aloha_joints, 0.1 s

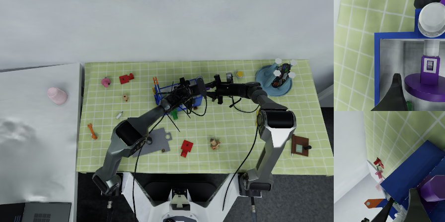R joints -1 121 -68 80 59 -6, 424 -133 82, 26 83 -49, -68 -20 -70, 31. L joints -45 124 -101 15 45 22, 407 -52 84, 42 -16 -89, -89 -27 -37, 61. Camera -4 -1 999, 33 5 -94, 0 -100 -6
[-0.784, 2.173, -1.770, 0.270, 0.793, 0.380, 0.60, -0.025, 2.111, -1.195, 1.398, 1.027, -0.105, 0.31]

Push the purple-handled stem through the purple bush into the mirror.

[-0.784, 2.173, -1.770, 0.270, 0.793, 0.380, 0.60, -0.037, 2.110, -1.196, 1.397, 1.018, -0.103, 0.31]
